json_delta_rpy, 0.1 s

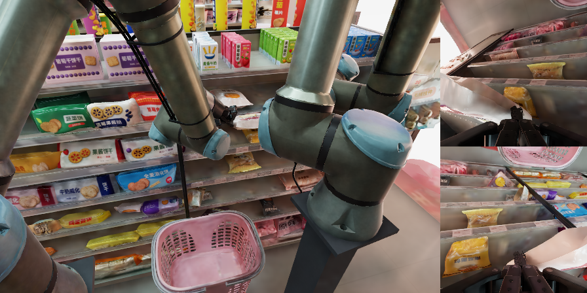R 432 -370 -116, 56 32 -77, -4 93 36, 0. L 463 -221 -114, 32 -65 -69, 47 74 -48, 0. Camera -254 84 343, 76 -28 -59, -35 -94 0

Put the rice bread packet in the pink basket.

{"right": {"position": {"x": 0.5, "y": -1.0, "z": 1.2}, "rotation": {"roll": -0.1, "pitch": -0.1, "yaw": 0.0}}, "left": {"position": {"x": 0.5, "y": -0.9, "z": 1.0}}}
